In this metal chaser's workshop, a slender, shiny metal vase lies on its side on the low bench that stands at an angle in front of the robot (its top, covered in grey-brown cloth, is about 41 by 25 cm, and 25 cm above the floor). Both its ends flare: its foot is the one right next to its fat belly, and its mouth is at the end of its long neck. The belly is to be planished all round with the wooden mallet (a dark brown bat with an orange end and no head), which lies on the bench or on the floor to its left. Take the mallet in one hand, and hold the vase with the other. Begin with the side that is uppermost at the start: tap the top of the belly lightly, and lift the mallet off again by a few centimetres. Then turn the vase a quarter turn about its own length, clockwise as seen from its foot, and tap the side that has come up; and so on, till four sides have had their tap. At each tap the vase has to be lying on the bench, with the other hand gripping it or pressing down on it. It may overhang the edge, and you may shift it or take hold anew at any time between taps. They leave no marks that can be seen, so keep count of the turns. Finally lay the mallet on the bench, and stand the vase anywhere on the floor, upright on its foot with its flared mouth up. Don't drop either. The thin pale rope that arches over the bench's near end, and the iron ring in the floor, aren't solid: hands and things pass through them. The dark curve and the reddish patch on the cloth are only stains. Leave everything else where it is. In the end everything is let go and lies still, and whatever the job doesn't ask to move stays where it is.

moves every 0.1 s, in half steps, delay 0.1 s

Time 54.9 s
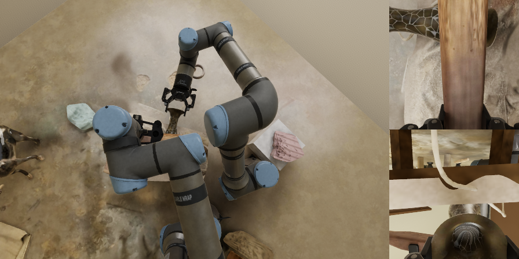C580 R477697298478500402598505478078 L446680272490599501491500400041

L499496501
hold
hold
hold
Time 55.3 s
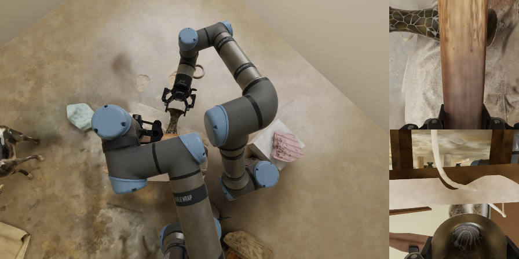C580 R477697298478500402598505478078 L446679272490599501491500400041

hold
R504500498503500514490 L506502500
R510500498507500531490 L510502498500500503490
R515500495510500545490 L514502497
R521498495513500556490 L520502496
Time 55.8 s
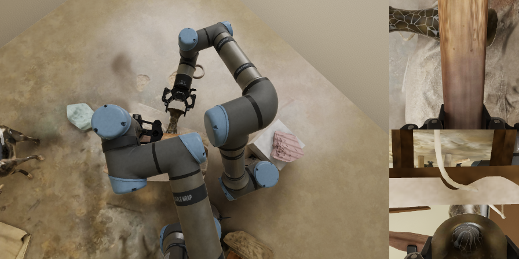C580 R477697297478500402597510479078 L446679272490599501491500400041

R523498496514500562490 L520502496
R524498495514500565490 L521500495500500503490
R525498496515500566490 L521502495
R525498496515500566490 L521502495
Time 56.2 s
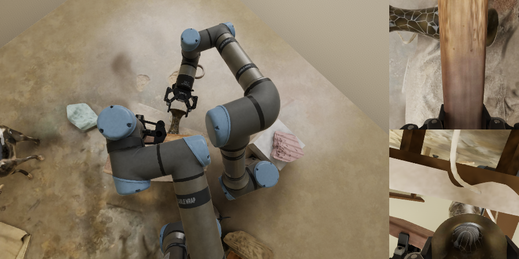C580 R480697297478500402592535480078 L448679272489599501491500400041

R525498496515500566490 L521502495500500503490
R527500495515500566490 L521502495
R525500493515500566490 L521502495500500506490
R525500493515500566490 L521502495
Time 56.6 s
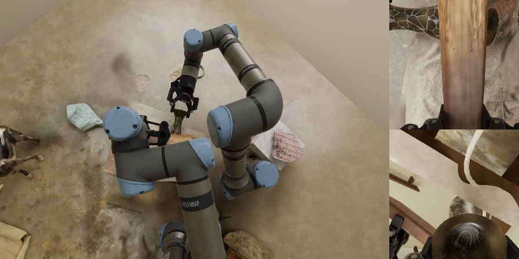C580 R482697296478500402578560483078 L451679271488599501491500400041

R525500493515500566490 L522502494
R524500495515500566490 L521502495
R520500496513500550490 L517502494
R518502498512500546490 L515502495
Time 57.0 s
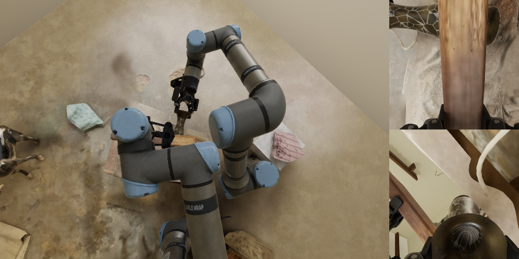C580 R485697296478500402559580487078 L453679271486599501491500400041

R517502497510500545490 L515502495500500503490
R517502497509500541490 L514502497
R517502497509500541490 L514502497
R515502498510500539490 L513502495
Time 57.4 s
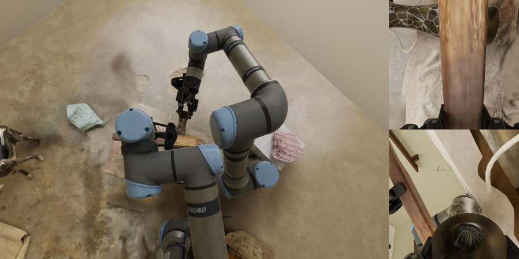C580 R487698295478500402543590491078 L455679271485599501491500400041

R515502498510500536490 L511502497
R513502498508500532490 L511502497
R513502498507500531490 L511502497
R511504500507500528490 L508502497500500503490
